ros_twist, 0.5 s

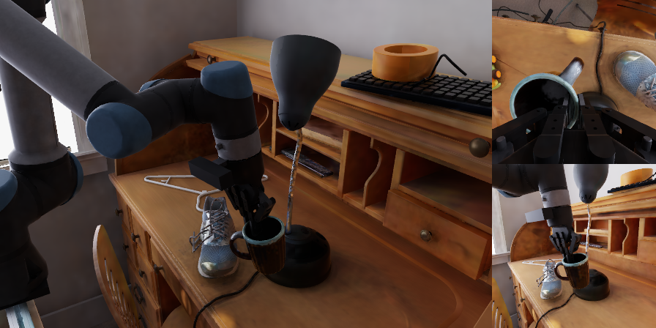R 422 -282 205, 17 -3 -99, -13 99 -5, 9. Camera 68 -836 622, 48 78 -41, 85 -52 0

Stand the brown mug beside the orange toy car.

twist: {linear: {x: 0.014, y: -0.103, z: -0.145}, angular: {x: 0.03, y: 0.18, z: -0.43}}
gripper: {position: 0.000}
